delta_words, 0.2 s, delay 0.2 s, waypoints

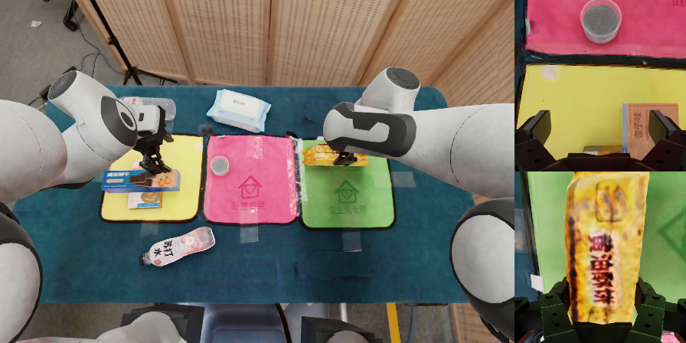R 240 784 374, -14 99 -3, 0 -3 -100, 52. L -245 743 346, 33 94 1, 4 0 -100, 85. Camera 850, 0 93 37, 100 0 0

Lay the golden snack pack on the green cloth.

R right 7 up 5 near 51 tipaway 1 ccw 1 close 39 L right 43 tipnear 1 tipleft 5 open 1
